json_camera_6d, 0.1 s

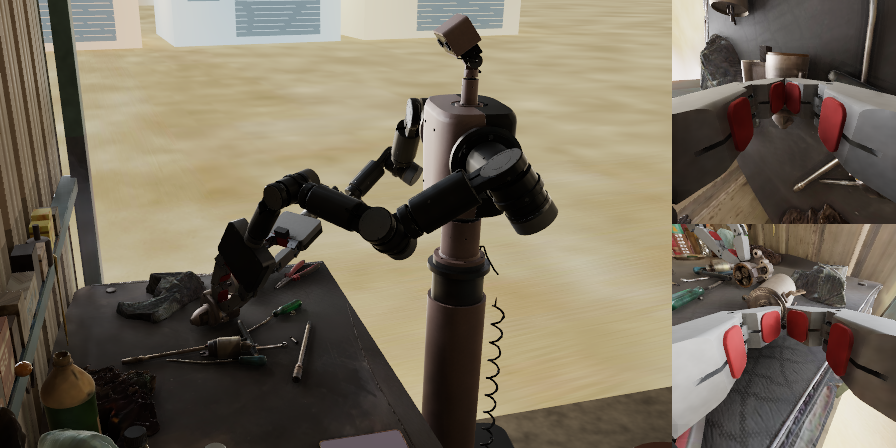R -238 136 2037, -53 57 -63, -83 -20 52, 6. L -287 202 1773, -38 62 68, 55 75 -37, 11. Base. Camera 856, 0 -94 -34
{"right": {"position": [-0.238, 0.136, 2.037], "rotation": [-0.166, -0.799, -0.578, -0.828, -0.205, 0.521], "gripper": 0.006}, "left": {"position": [-0.287, 0.202, 1.773], "rotation": [0.741, -0.233, 0.630, 0.551, 0.747, -0.372], "gripper": 0.011}, "base": [0.000, 0.000, 0.000]}

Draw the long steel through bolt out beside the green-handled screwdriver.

{"right": {"position": [-0.238, 0.136, 2.037], "rotation": [-0.165, -0.799, -0.578, -0.829, -0.205, 0.521], "gripper": 0.006}, "left": {"position": [-0.287, 0.202, 1.773], "rotation": [0.740, -0.233, 0.631, 0.551, 0.747, -0.372], "gripper": 0.010}, "base": [0.000, 0.000, 0.000]}
